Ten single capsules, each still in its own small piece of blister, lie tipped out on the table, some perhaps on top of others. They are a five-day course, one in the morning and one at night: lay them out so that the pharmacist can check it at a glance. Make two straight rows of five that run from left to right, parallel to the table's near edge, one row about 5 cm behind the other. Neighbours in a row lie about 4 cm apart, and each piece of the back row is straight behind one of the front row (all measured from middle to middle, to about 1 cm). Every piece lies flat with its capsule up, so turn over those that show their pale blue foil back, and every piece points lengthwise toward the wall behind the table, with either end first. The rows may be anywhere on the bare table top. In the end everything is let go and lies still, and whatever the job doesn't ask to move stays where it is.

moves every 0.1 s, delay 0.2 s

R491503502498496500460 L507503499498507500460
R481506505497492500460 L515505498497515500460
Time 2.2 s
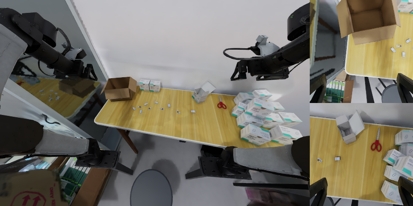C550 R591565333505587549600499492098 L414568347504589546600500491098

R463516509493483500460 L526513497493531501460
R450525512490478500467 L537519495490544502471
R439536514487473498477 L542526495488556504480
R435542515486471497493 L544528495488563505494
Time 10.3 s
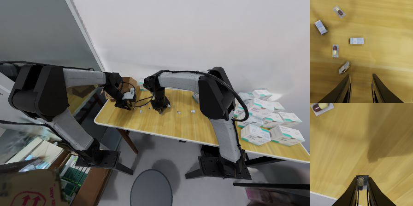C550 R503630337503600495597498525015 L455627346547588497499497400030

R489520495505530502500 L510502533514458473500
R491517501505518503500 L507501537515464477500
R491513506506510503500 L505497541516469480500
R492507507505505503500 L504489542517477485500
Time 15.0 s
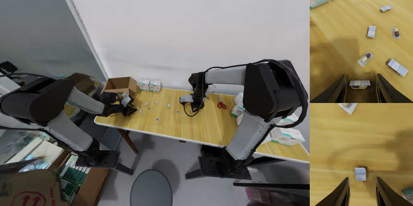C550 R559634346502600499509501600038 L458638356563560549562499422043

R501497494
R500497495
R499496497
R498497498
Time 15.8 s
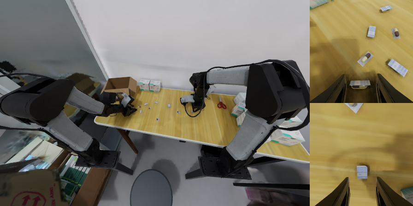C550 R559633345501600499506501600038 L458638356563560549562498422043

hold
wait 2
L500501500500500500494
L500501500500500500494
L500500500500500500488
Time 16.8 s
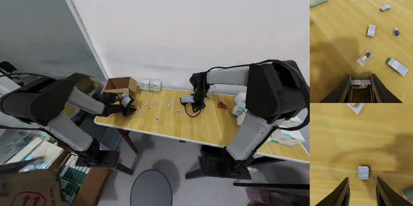C550 R559633344500600499506501600038 L458638356563560549562498422027

L500479500500500500488
L502474499497503504494
L504472501495507508494
L510479496489512516494
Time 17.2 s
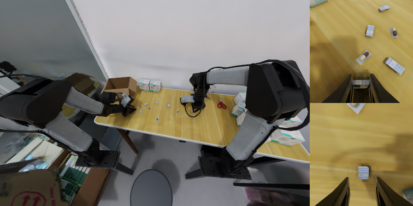C550 R559633344500600499506501600038 L457636355563561548562498422025

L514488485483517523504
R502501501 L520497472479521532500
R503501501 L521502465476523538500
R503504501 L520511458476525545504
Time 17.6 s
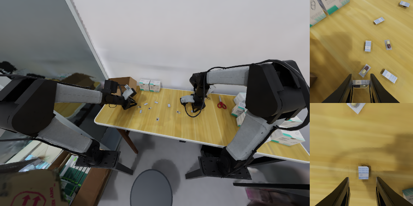C550 R559633344500600499506501600038 L462626358560570539552502415022

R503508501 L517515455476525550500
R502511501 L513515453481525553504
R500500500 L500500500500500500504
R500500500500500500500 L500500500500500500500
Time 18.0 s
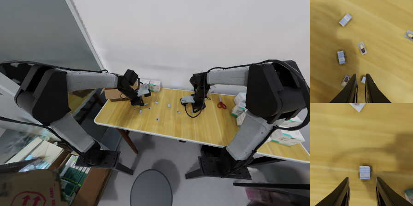C550 R560634344501600498506502600038 L477625351537592511525502403013

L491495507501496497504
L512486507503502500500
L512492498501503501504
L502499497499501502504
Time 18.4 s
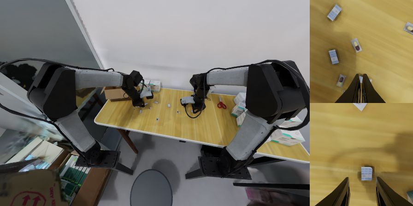C550 R560635343501600497506502600038 L477627351533594509523501403005

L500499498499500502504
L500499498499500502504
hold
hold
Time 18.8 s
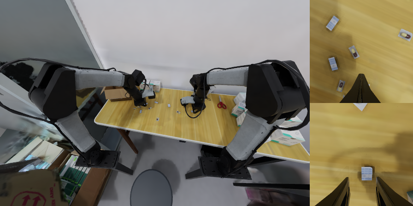C550 R560635343501600497506503600038 L479626350533594509521501402000

hold
hold
hold
hold
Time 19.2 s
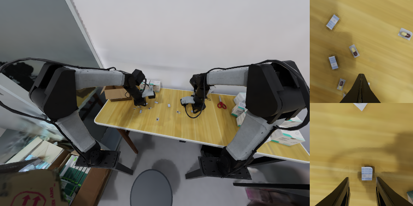C550 R560635343501600497506503600038 L478626350532594508521501402000

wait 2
L496500503499503502526
L492501506499505505526
L480505513497511512516
L469509516496517518500
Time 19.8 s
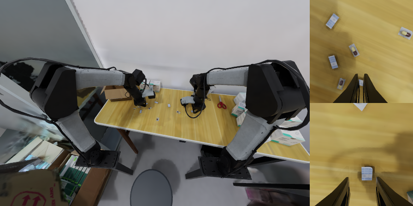C550 R560635343501600497506503600038 L478626351531595507521501402017

L461515517496521522500
L458519512495524525500
L466519503496521521500
L474517499496518517500
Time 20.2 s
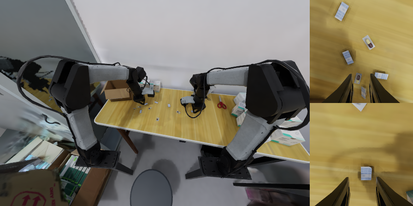C550 R560634343501600498506502600038 L473628358518598504507502400025

L481511496497511511500
L488505497498507507500
L492502498499504504500
L494500497499503502500
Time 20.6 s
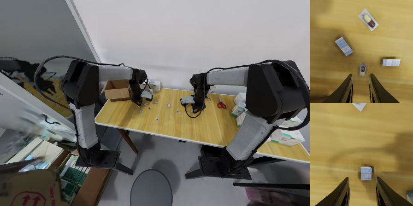C550 R560634343501600498506502600038 L467633360503600500492500400025

L495501497498502502500
L495501497498502501500
L496501497
L497501498
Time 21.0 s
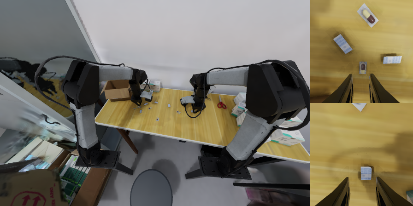C550 R560634343501600498506502600038 L466633360501600500490500401025

L497501498
L497501499
L498501499
hold
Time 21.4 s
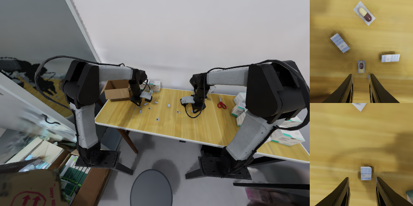C550 R560634343501600498506502600038 L466633359500600499488499401025

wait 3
L501506500500501500500
L502511501499503500500
L502516501
L502519501
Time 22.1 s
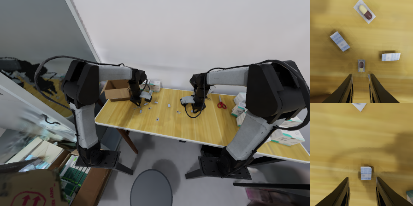C550 R560634343501600498506502600038 L465633359500600499489499401025

L501516500
L502512501
L502507503
L503505503
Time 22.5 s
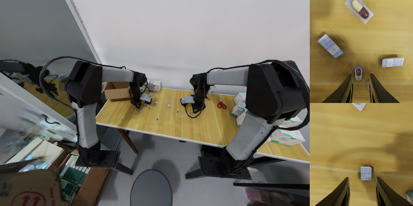C550 R560634343501600498506502600038 L465638358499600497487497401025

L503504503
L502503502
L502503501
L502503501
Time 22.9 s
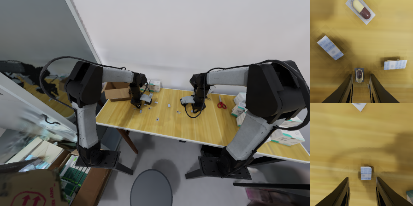C550 R560634343501600498506502600038 L465639359499600498487498401025

L502503501
L501502501
hold
hold
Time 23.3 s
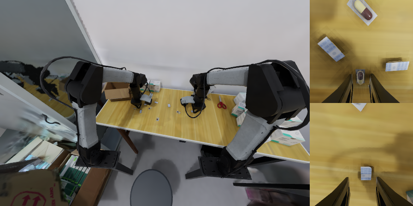C550 R560634343501600498506502600038 L465639359500600498486498401025

hold
L501501499500500500494
L501501499500500500494
L501501499500500500488
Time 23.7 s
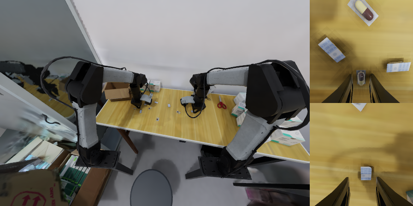C550 R560634343501600498506502600038 L465639359500600498486498401024

L501500500500500500489
L501500500500500500491
L501500499500500500494
L500489500500500500495
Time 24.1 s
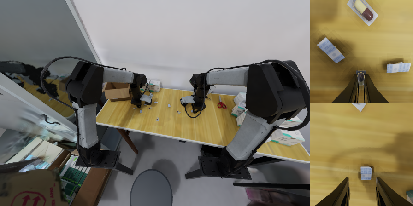C550 R560634343501600498506502600038 L465640359500600498486498401009

L500478500500500500495
L505467495500485500495
L511458491501470500504
L519460482502454500500
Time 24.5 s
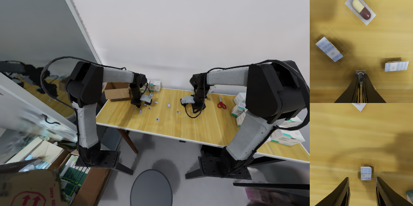C550 R560634343501600498506502600038 L465639359499600497487497401007

L527463474502445500500
L531471469503439500500
L531478469503435499500
L530486468503433499500
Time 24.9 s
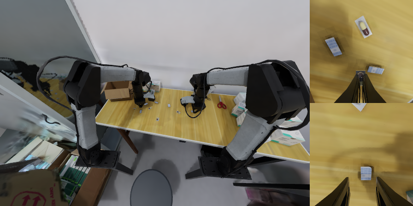C550 R560634343501600498506502600038 L471632353498600496524497403007

L529491467502433499500
L529497470503436499500
L529500475504439499500
L523507482504451498500
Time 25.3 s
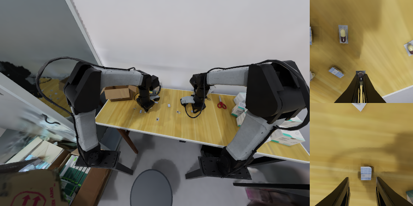C550 R560634343501600498506502600038 L481632341497600496573499432007

L518514489504462498500
L511517496504475498500
L507516502504484498500
L505511505503490499500
